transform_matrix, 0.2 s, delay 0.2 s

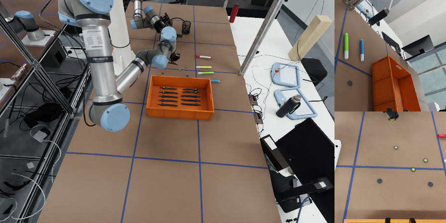R 373 -224 259, 1 44 -90, 100 -1 1, 30. L 364 31 234, 60 -72 -36, -16 -54 82, 20. Camera 394 -1140 1009, -1 56 -83, 100 6 3
right matrix: 0.004 1.000 0.011 0.373 0.896 -0.009 0.444 -0.224 0.444 0.008 -0.896 0.259; gripper: 0.030
left matrix: 0.785 -0.158 0.599 0.364 0.437 -0.544 -0.717 0.031 0.439 0.824 -0.358 0.234; gripper: 0.020

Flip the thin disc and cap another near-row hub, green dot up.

right matrix: -0.001 1.000 0.008 0.394 0.501 -0.006 0.865 -0.157 0.865 0.005 -0.501 0.323
left matrix: 0.795 -0.031 0.606 0.400 0.600 -0.109 -0.793 0.013 0.090 0.994 -0.068 0.320; gripper: 0.000
